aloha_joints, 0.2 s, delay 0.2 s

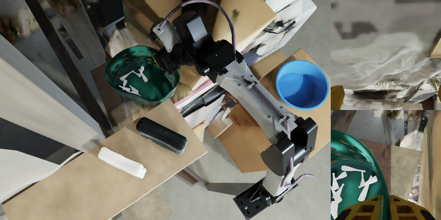R joints 5 112 107 -45 -17 -4, 514 -217 107, 60 35 -72, 32 -93 -19, 5. L joints 41 40 65 -65 33 25, 192 362 191, 84 2 -54, 3 -100 0, 94. Camera 204 -45 859, 21 -13 -97, -53 -85 0
[0.724, 0.696, 1.140, -1.142, 0.579, 0.433, 1.00, 0.084, 1.952, 1.873, -0.782, -0.296, -0.062, 0.05]

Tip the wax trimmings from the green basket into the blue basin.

[0.724, 0.696, 1.140, -1.142, 0.579, 0.433, 1.00, 0.087, 2.017, 2.145, -0.963, -0.291, -0.062, 0.00]
